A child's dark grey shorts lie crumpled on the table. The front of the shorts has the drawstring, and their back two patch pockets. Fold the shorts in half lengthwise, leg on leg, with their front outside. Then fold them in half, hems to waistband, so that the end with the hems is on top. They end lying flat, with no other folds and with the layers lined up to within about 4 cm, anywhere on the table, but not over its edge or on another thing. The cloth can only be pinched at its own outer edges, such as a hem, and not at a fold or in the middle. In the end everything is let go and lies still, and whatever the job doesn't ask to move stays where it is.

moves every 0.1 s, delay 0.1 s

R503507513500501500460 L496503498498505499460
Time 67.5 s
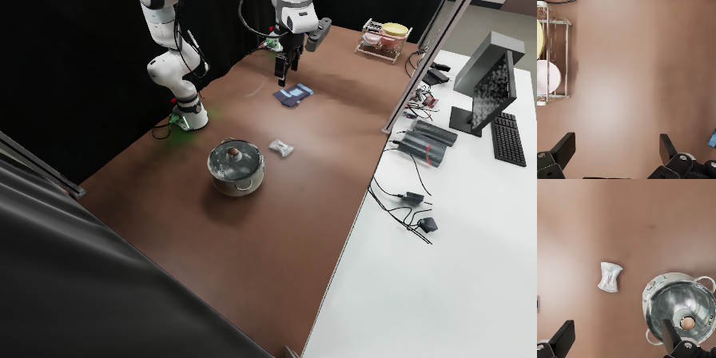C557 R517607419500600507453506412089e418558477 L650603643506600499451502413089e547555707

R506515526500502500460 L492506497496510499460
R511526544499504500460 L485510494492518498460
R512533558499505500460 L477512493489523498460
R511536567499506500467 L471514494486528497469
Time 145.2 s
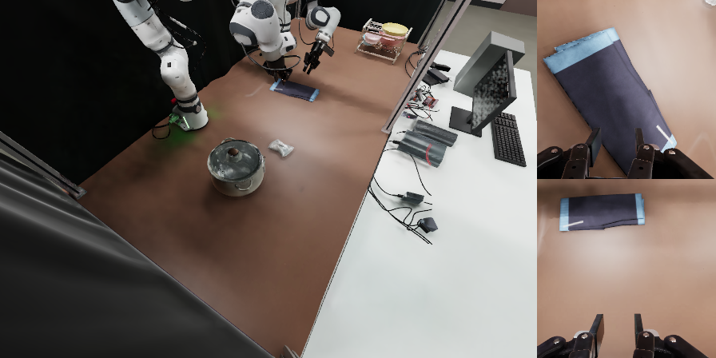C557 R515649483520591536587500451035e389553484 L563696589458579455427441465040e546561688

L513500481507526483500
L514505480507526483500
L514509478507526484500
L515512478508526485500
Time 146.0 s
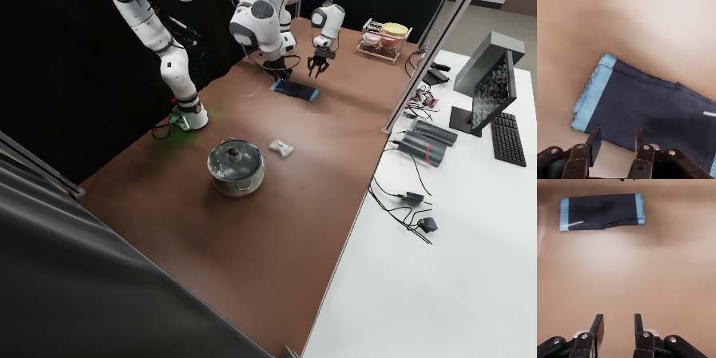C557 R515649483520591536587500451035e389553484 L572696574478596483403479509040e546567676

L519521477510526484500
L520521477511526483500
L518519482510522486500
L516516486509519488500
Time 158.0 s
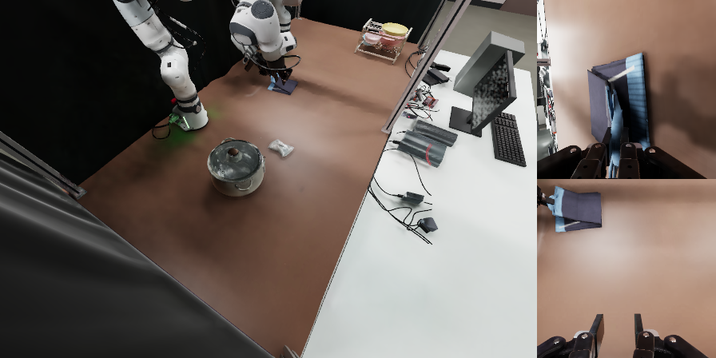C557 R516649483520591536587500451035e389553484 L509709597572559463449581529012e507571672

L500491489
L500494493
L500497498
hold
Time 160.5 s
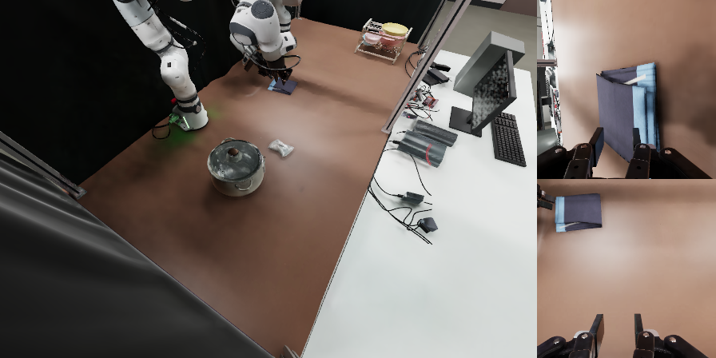C557 R516649483520591536587500451035e389553484 L510707594573557463450582527035e506571672

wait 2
L493495503
L487490506
L484478508501500503500
L483467508502500506500
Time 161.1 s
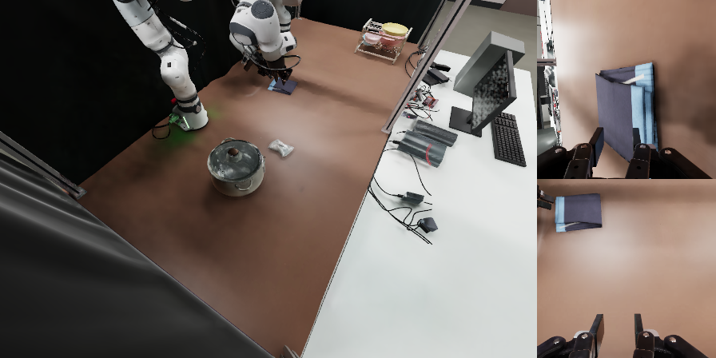C557 R516649483520591536587500451035e389553484 L508707595573558464449582528035e506570673

L493455504504501511500
L503449500506501515500
L514446498508501520500
L523445498510501523500
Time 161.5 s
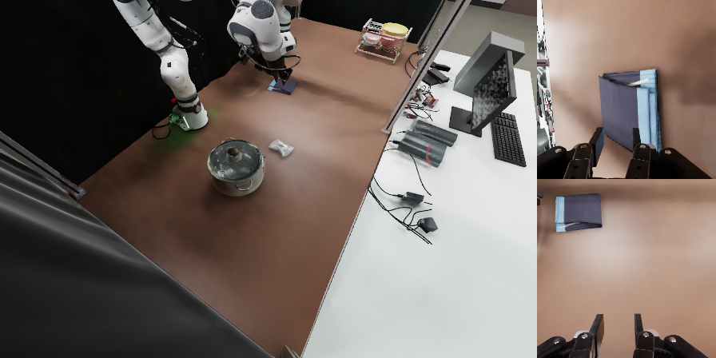C557 R516649483520591536587500451035e389553484 L504697594568566468442575531035e510565680

L526443498510501525500
L527441498510502525500
L523449500508502522500
L518458501506502518500
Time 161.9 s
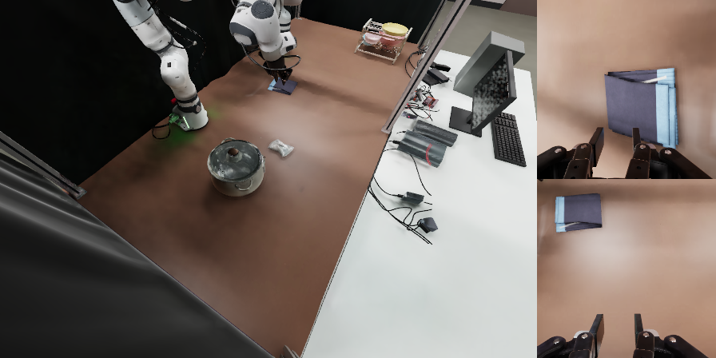C557 R516649483520591536587500451035e389553484 L511681591550584478425554539035e519557694

L510476505503502511500
L503491506501502506500
L500500507500502503500
L499504506
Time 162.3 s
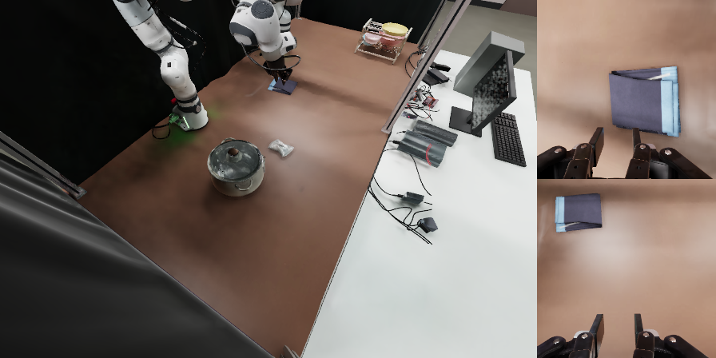C557 R516649483520591536587500451035e389553484 L515672590540590482420544542035e522554702

L500503505
L501501504
L501500503
L502499503
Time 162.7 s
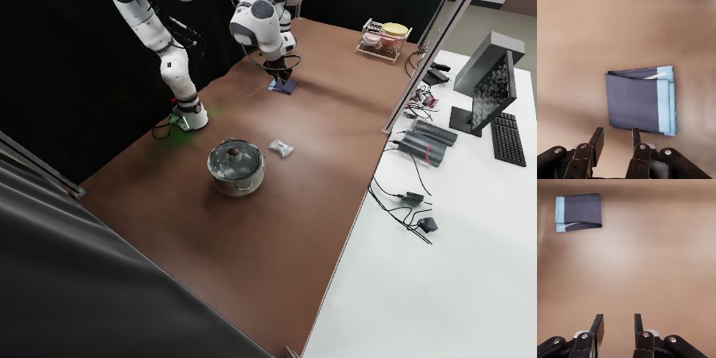C557 R515649483520591536587500451035e389553484 L514673591538590481420543543035e522554703

L503498502
L503498501
L502499500
hold
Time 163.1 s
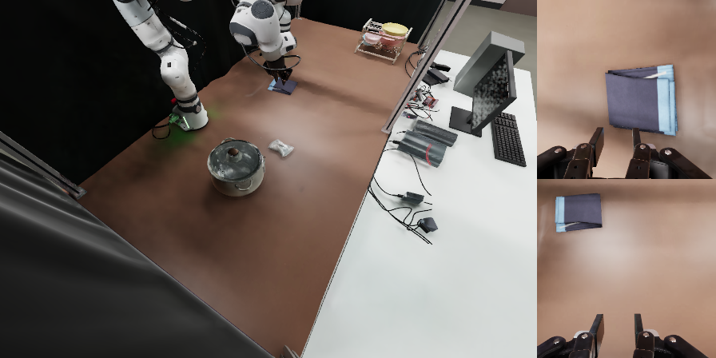C557 R515649483520591536587500451035e389553484 L514673592538590481420543542035e522554704

hold
hold
hold
hold
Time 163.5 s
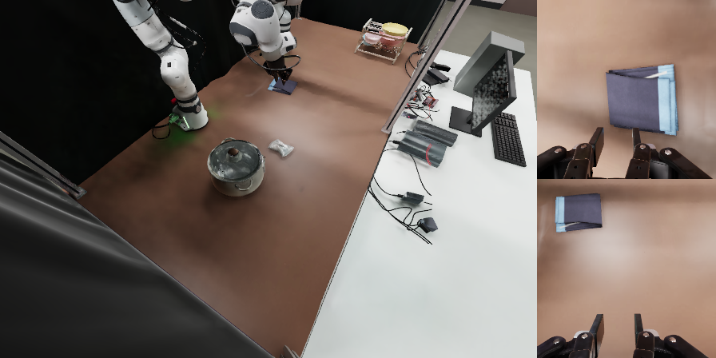C557 R515649483520591536587500451035e389553484 L515672592538590481420543542035e522554704

hold
hold
hold
hold
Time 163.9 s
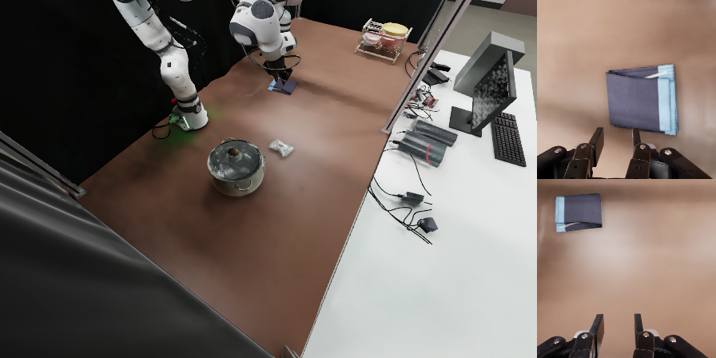C557 R515649483520591536587500451035e389553484 L515672592538590481420543542035e522554704

hold
hold
hold
hold
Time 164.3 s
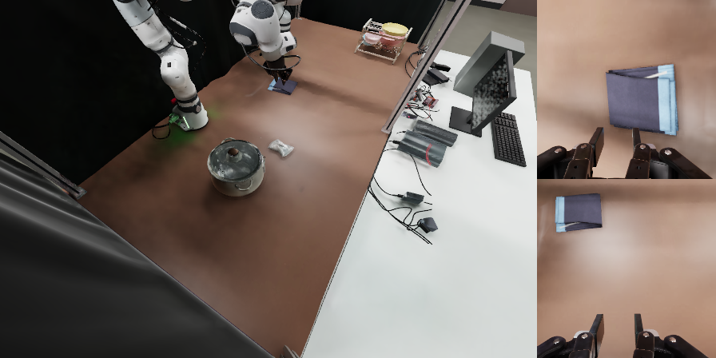C557 R515649483520591536587500451035e389553484 L515673592538590481420543542035e522554704

done
